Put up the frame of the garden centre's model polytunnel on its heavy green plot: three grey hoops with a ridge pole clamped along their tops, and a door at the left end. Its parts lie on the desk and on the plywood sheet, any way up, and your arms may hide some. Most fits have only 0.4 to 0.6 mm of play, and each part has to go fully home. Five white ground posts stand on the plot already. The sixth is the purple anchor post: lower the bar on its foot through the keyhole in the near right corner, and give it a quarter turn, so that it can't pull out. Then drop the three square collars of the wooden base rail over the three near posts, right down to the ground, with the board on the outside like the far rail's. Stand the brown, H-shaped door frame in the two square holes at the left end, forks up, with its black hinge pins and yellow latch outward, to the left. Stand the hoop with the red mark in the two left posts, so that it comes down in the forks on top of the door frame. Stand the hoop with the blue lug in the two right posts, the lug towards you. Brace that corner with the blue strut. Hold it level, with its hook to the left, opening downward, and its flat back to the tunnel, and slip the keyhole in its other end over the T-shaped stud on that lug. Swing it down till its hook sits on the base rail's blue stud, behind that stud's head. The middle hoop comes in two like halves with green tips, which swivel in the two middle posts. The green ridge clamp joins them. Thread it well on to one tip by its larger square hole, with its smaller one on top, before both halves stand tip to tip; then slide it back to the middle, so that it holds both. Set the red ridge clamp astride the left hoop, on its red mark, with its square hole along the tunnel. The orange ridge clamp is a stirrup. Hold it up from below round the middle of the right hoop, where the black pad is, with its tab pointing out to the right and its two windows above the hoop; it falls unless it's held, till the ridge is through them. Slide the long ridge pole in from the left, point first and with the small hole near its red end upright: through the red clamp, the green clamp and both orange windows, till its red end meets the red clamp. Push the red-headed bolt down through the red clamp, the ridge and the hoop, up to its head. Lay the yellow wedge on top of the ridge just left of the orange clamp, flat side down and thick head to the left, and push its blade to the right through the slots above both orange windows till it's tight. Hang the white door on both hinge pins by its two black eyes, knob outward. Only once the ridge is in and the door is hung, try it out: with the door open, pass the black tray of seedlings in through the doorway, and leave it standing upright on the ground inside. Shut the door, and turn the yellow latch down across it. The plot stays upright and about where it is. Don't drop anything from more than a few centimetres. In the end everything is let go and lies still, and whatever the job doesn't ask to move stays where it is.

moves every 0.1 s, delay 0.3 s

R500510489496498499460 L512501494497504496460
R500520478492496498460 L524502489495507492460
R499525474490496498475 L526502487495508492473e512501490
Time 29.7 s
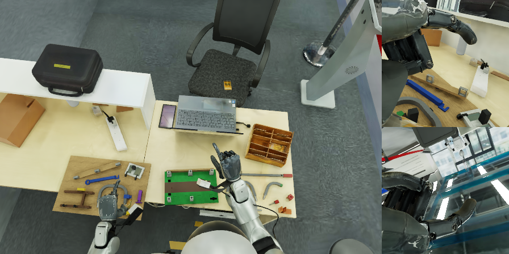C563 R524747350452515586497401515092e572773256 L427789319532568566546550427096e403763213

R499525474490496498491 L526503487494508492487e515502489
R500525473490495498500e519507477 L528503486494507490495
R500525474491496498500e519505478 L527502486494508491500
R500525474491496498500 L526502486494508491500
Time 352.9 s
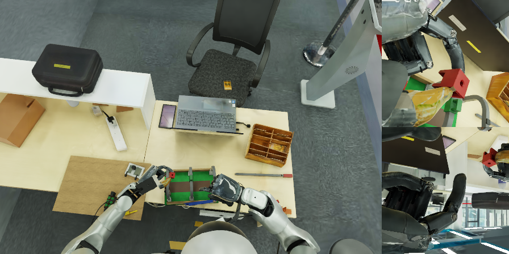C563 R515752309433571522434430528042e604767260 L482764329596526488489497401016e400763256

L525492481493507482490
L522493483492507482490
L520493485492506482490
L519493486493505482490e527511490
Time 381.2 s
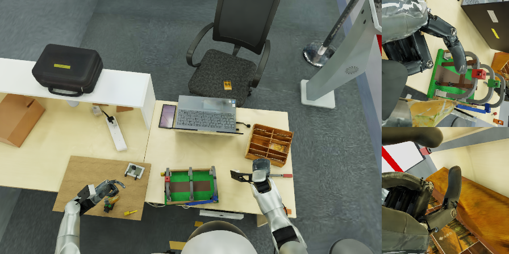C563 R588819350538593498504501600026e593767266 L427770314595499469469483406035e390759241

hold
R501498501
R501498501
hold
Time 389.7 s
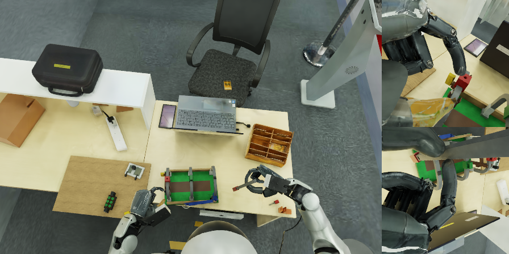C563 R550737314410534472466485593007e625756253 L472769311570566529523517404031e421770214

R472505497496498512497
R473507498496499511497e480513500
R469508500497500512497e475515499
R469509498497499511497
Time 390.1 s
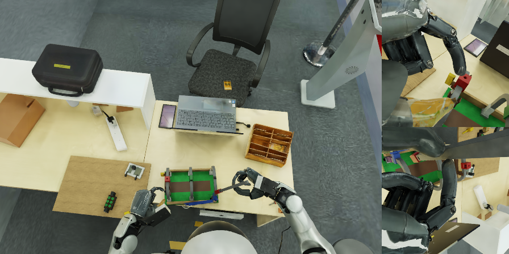C563 R539738312406516470467482593007e616763252 L472769311570566529523517404031e421770214

R470512500496500511497
R469516502496501510497
R467518501496500510497
R479510500498500506497
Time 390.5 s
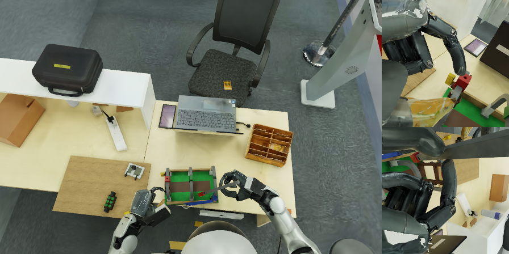C563 R527741312405500469470481593007e606769252 L472769311570566529523517404031e421770214

R479511501497500506497
R473514503497501508497
R468517501497500508497
R479511501498500506497
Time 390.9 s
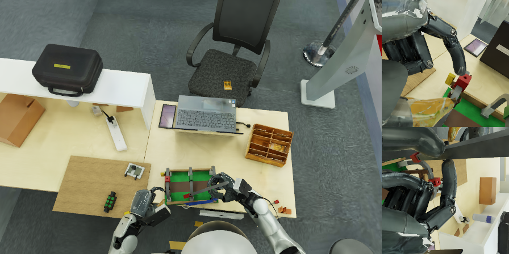C563 R516747313406487470472482594007e595773251 L472769311570566529523517404030e421770214

R483509501498500505497
R483509502498501505497
R483509501498500504497
R487507500499500503497
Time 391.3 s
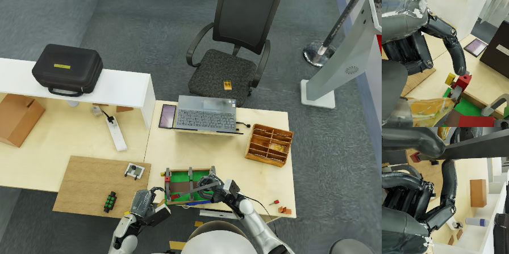C563 R507752313407476471475482595007e586775251 L472769311570566529523517404030e421770214

R489505500499500503497
R491504501
R493503501500500502497
R494502501
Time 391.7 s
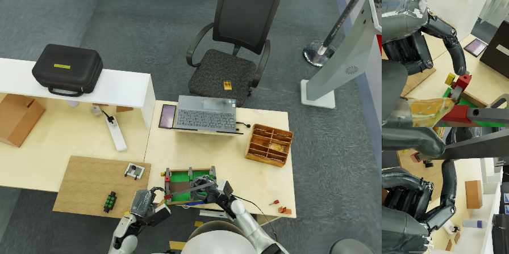C563 R501755314409470472476483596007e580775251 L472769311570566529523517404030e421770214

R494502500500500501497
R494501500
R494502501499500501497
R496501501
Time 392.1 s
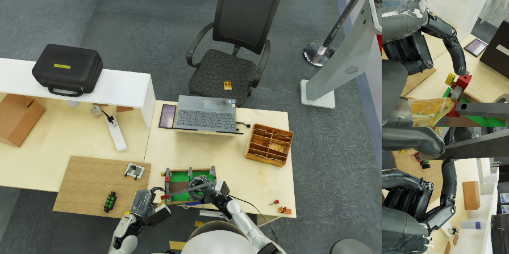C563 R498757314410468472477483596007e577775251 L472769311570566529523517404030e421770214

hold
hold
hold
hold
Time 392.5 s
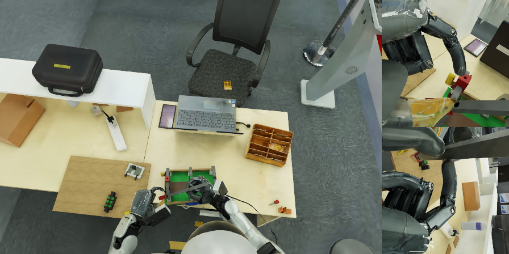C563 R497758314410466473477484596007e575775251 L472769311570566529523517404030e421770214

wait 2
L505505501
L510509502
L511510502
L506505502
L505504502
L505504502
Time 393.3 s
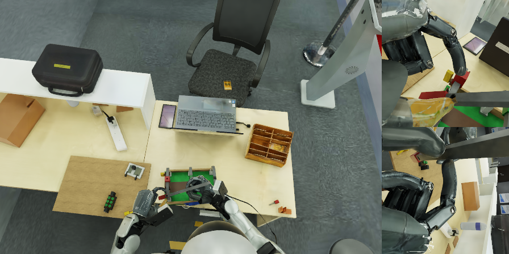C563 R496758314410466473477484596007e575775252 L474772311570566529523517404030e422770215

L505504501
L505504501
L505504501
L505504502
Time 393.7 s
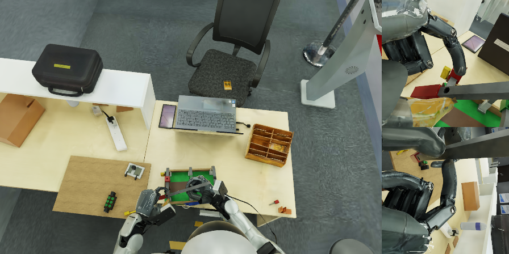C563 R496758314410466473477484596007e575775252 L476773312570566529523517404030e424770215

L504504502
L503502501
hold
hold
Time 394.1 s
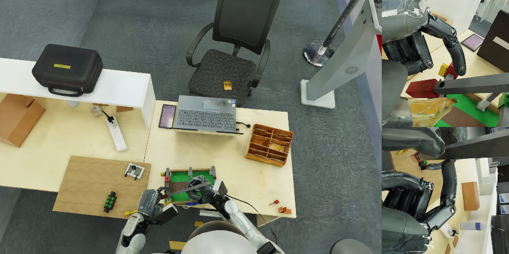C563 R496758314410466473477484596007e575775252 L478775312570566529523517404030e425771216

hold
hold
L500500500501500499472
L500500500501500499472
L500501500500500500494
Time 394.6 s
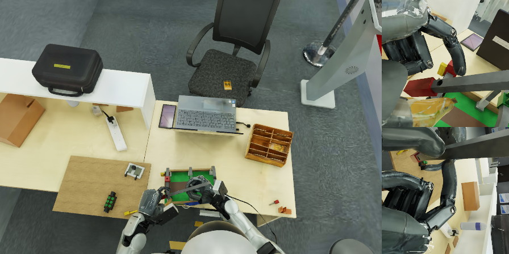C563 R496758314410466473477484596007e575775252 L479775313570566529523517404030e426771216

L500501500499500500494
L500501500499500500494
hold
hold
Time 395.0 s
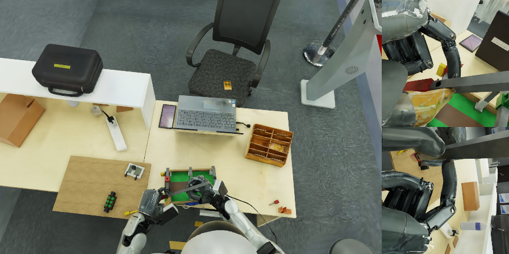C563 R496758314410466473477484596007e575775252 L479775313570565529523518404010e426771216

hold
hold
R500500500500500500524
R500500500500500501524
R500500500500500501514
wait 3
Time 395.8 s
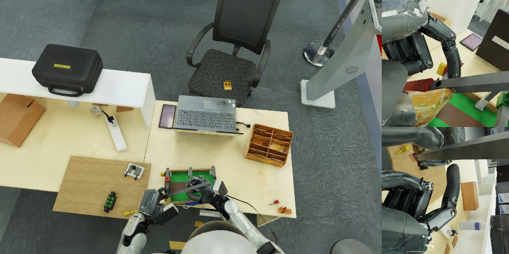C563 R496757314410466473477483596021e575775252 L479775313570565529523517404010e426771216

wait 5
R508503502
R515505504
R516507505
R509504503
R507503503
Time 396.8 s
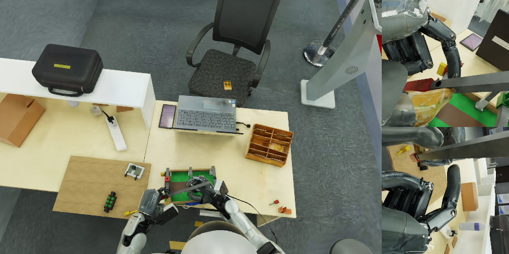C563 R498758314410465472477483596022e576775252 L479775313570565529523518404010e426771216

R508503503
R508504503
R507503502500500499500
R507503502
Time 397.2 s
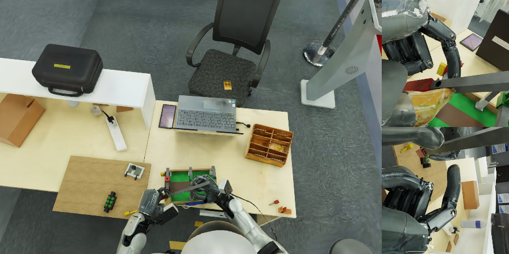C563 R502760316410465472477483596022e579775252 L479775313570565529523518404010e426771216

R507502502
R506502502
R504502501
R502501501
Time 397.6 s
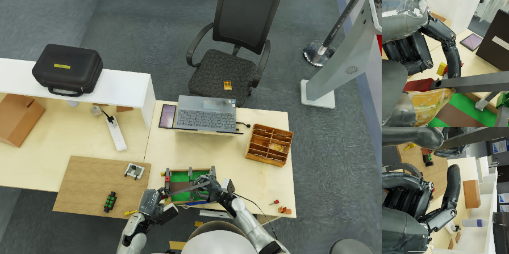C563 R505761317410466472477484596022e580775252 L479775313570565529523518404010e426771216

hold
hold
hold
hold
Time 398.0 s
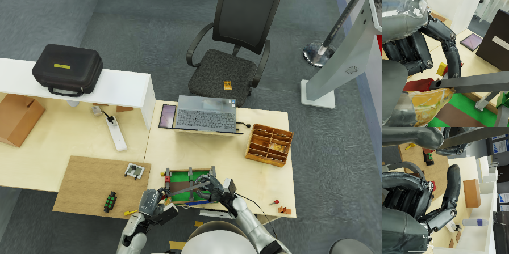C563 R506761317410466472477484596022e582775252 L479775313570565529523518404010e425771216

R504506493500503495516 L488492503499500504494
R506510486499506490516 L476483506498501508494
R507513482498507489509 L472479507498501509494
R507512481498506489500 L470482508498502510494
R507512481498506489500 L468485509498502511494
R507512482498506490500 L468486510499502511494
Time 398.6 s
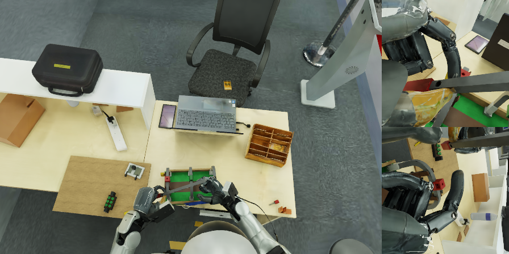C563 R508763314406475478481486597035e585776247 L473771314566570526522516404010e422771219

R506512481498506489500 L468490509498502511494
R506512481498507489500 L466494510498502512494e483497519
R506512481499506490500 L466495510498501511494e485497518
R503507488499503494500 L468498510497501510494
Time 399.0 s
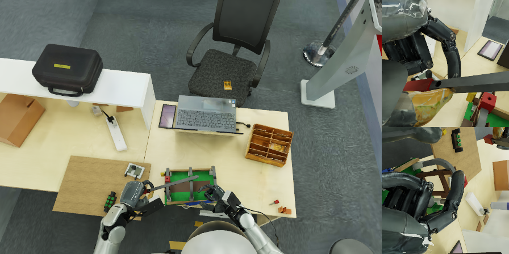C563 R511768308401490488489491599035e590777237 L460766317556580521517514402010e413770226

R501502495 L466503510497502512494
L465503510497502512494
L466507509497502511494e481490511
L467510509498501511494e482490508
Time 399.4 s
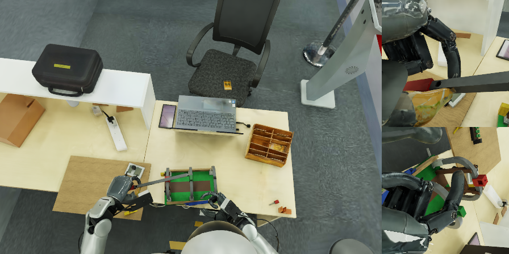C563 R513772302400501494494493600035e593777230 L446765321544589516513512401010e405768233

L468511509497501511494
L468514508497502511494
L467516508497501511494
L469517507497501510494
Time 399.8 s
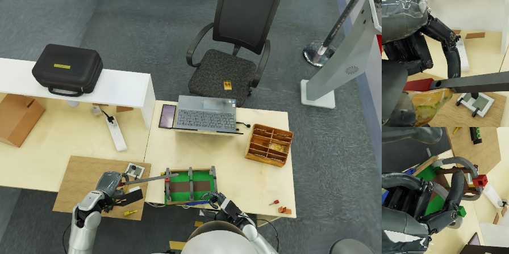C563 R513772302400501495494493600035e593777230 L433769324530595511509509401010e397764237

L473520507497501509494
L476521506497501508494
L480517504498501507494
L484513504499501506494
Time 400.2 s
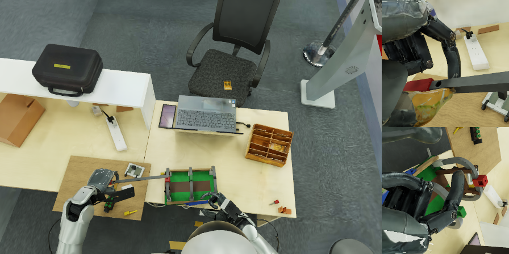C563 R513772302400501495494493600035e593777230 L420776327517598507506506400010e389758238

L490508502499501503494
L495508503499500503494
L498510503499500504494
L499509503499500503494
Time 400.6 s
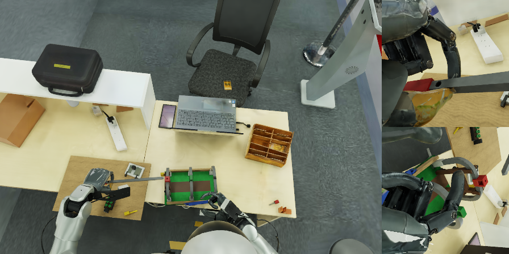C563 R513772302400501495494493600035e593777230 L413782329509599504504503400010e385755239

L499507503499500502494
L499506503500500502494
L499505503500500502494
L500505502499501502494
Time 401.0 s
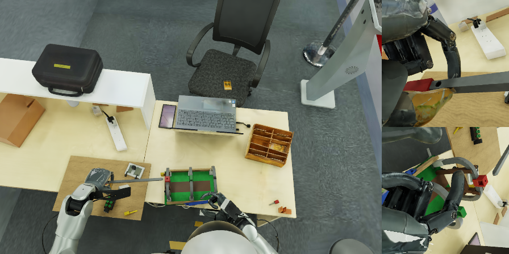C563 R513772302400501495494493600035e593777230 L412786330505600502503502400010e385755240

L500505502
L499504502500500502494
L499502501
hold
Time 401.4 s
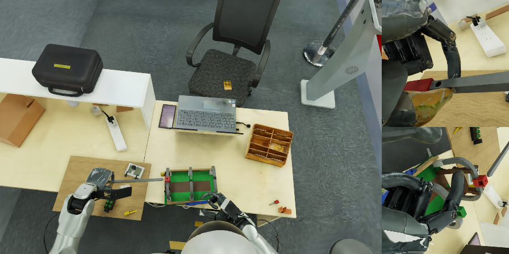C563 R513772302400501495494493600035e593777230 L412789331503600501503501400010e385755241

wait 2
L501500500499499501494
L502499499499499502494
L503499499
hold
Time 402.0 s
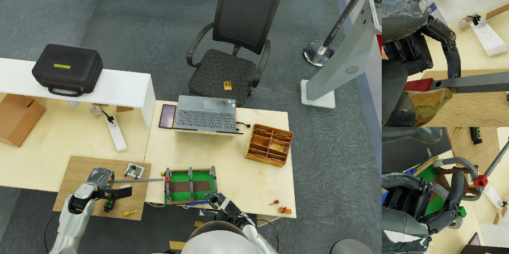C563 R513772302400501495494493600035e593777230 L412790331501600501503501400010e385755242

hold
hold
hold
L502500500
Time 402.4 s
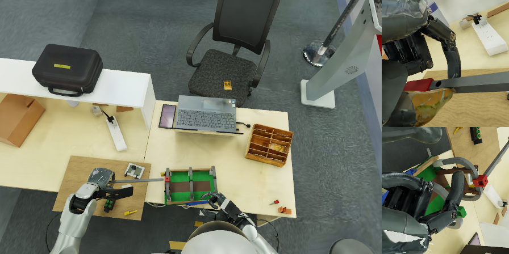C563 R513772302400501495494493600035e593777230 L413789331500600500504500400010e385756242

L504500500
L506499500
L506499500
L505500501
L505500501
L505500500
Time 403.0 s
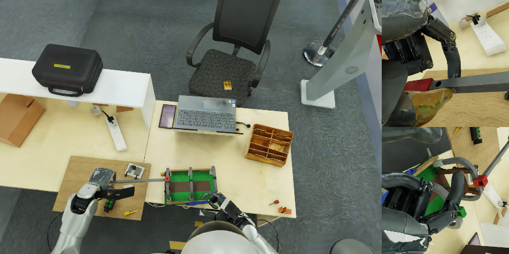C563 R513772302400501495494493600035e593777230 L414789331500600500504500400010e386756242

L506500500
L506500500
L505500500
L506500500
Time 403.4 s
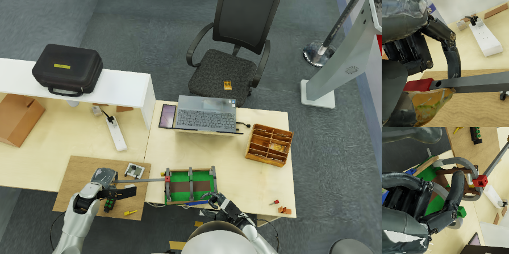C563 R513772302400501495494493600036e593777230 L416789331500600500504500400010e387757243

L506500500
L506500500
L505500500
L505500500499499500494
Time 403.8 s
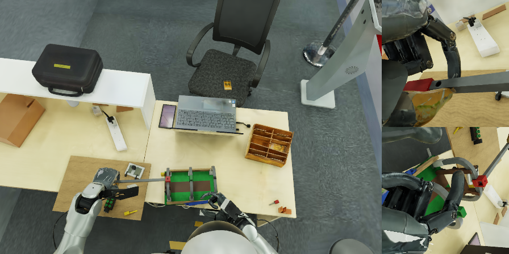C563 R513772302400501495494493600036e593777230 L419789331500600500504500400010e388758243

L505500500
L506501501
L507501500
L506500500
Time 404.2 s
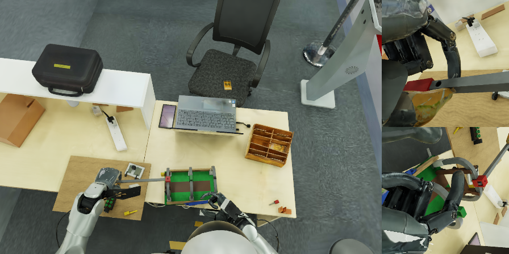C563 R513772302400501495494493600036e593777230 L420789331500600500505500400010e390759244

L505500500
L505500500
L506500500
L506500500
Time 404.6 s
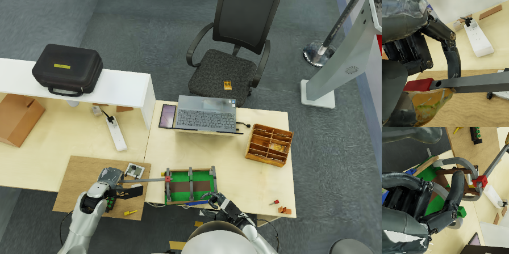C563 R513772302400501495494493600036e593777230 L423789331500600500505500400010e391760245

L506500500
L505500501
L505500501
L505500500
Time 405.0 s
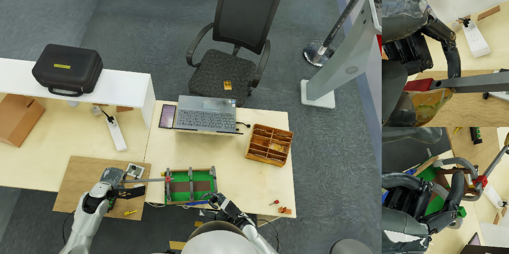C563 R513772302400501495494493600036e593777230 L425789331500600500505500400010e393761245

L506500500
L506500500
L505500500
L505500500
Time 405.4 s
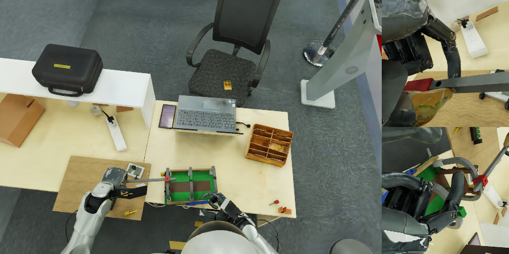C563 R513772302400501495494493600036e593777230 L427789331500600499505499400010e394762246

L506500500
L506500500
L506500500
L505500500
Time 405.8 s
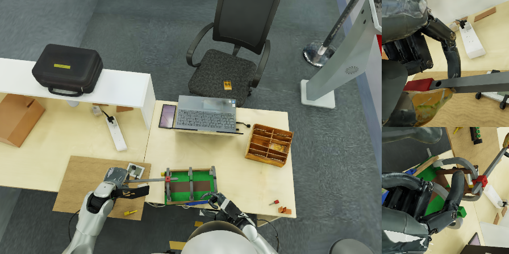C563 R513772302400501495494493600036e593777230 L429789331500600500505500400010e395763246

L505500500
L506500501
L506500501e510506501
L506500500e510506500
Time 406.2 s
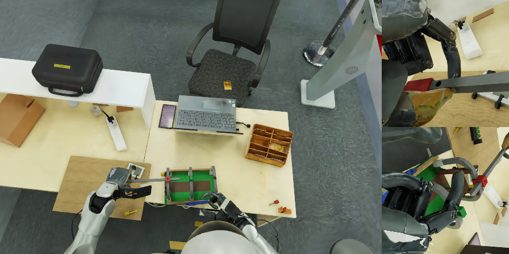C563 R513772302400501495494493600036e593777230 L431789331500600499505499400010e397764247

L506500499
L506500500
L506500501
L506500500
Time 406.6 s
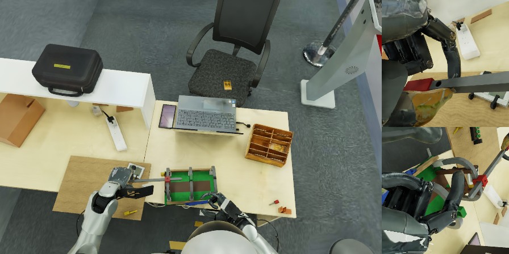C563 R513772302400501495494493600036e593777230 L434789331500600499505499400010e400765247

L505500500
L505500500
L505499501
L506499500
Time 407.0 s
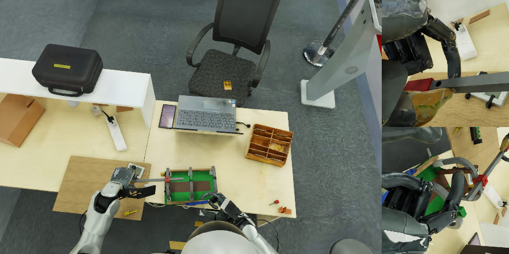C563 R513772302400501495494493600036e593777230 L436789331500600499505499400010e401766248

L506500500e510505501
L506500500e511505500
L507500500
L504500500
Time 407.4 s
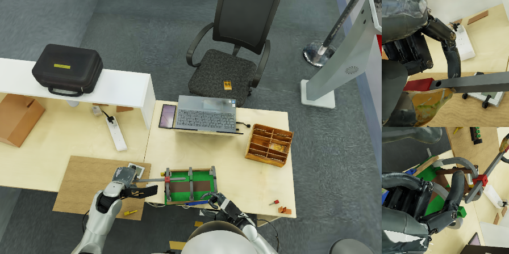C563 R513772302400501495494493600036e593777230 L438789331500600500505500400010e403767248

hold
hold
hold
L501500500
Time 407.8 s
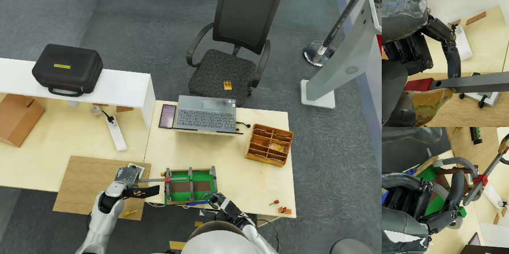C563 R513772302400501495494493600036e593777230 L440789332500600499505499400010e406768249

L503500500500499500494
L505500501
L506500501
L506500500
L505500500
L506500500
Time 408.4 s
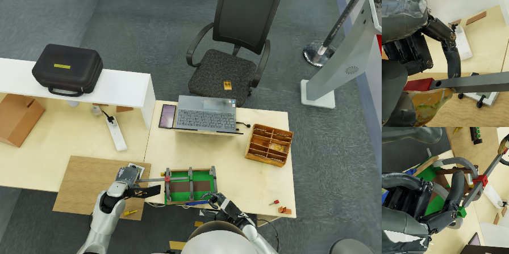C563 R513772302400501495494493600036e593777230 L441789332500600500505500400010e407768249

L506500501e510504500
L506500500e511504500
L507500500
L506500500
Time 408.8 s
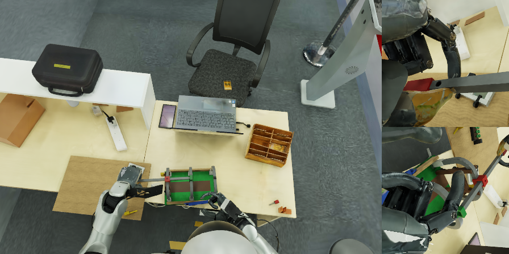C563 R513772302400501495494493600036e593777230 L443789332500600500506500400010e409769249

L506500500
L506500500
L506500500
L506500501
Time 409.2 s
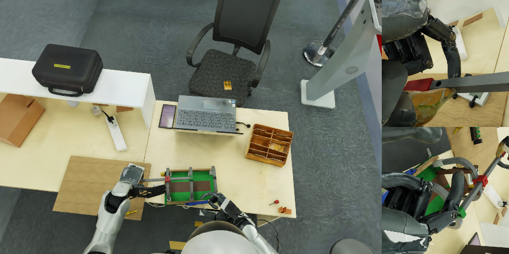C563 R513772302400501495494493600036e593777230 L445789332500600500506500400010e412770250

L506500501
L505500500
L505500500
L506500500e511503500
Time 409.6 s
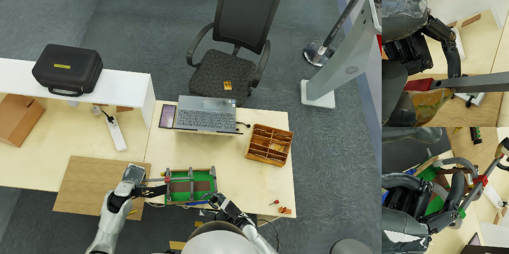C563 R513772302400501495494493600036e593777230 L448789332500600500506500400010e414771250

L506500501e512503500
L507501500
L506501500
L506500500
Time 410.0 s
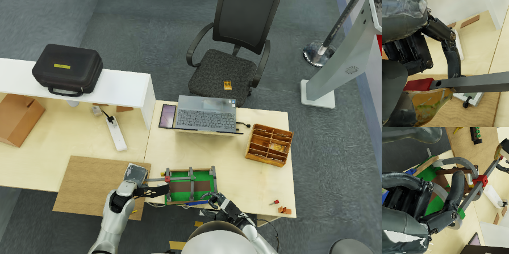C563 R513772302400501495494493600036e593777230 L450789332499600500506500400010e416771250

L506500500
L506500500
L506500500
L506500500
